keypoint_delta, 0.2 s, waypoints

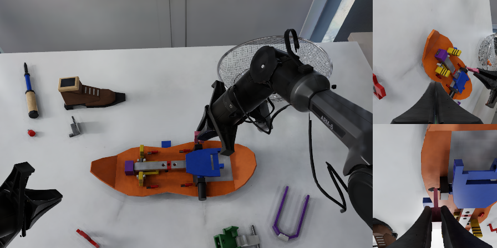R 38 552 347, -48 88 -2, 5 0 -100, 11. L -223 488 182, 47 67 57, 43 -74 52, 0. Camera 643, 0 83 56, 100 0 0

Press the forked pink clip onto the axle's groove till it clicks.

R501501499498499490497499511 L500500500499500500499500500
